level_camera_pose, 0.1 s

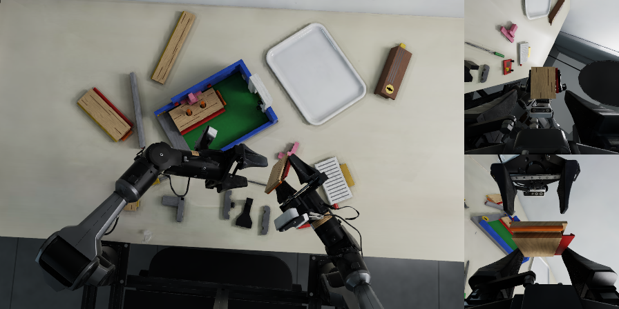R 123 1090 122, -56 10 82, 44 -80 40, 73. L 44 1057 112, 90 43 -7, 42 -82 39, 93. Camera 1315, 0 99 14, 100 0 0
R531773281444510582544420540073 L511764278590543493542418539093

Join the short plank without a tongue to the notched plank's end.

R529772280442506581543417537033 L511763277590542491542417537094
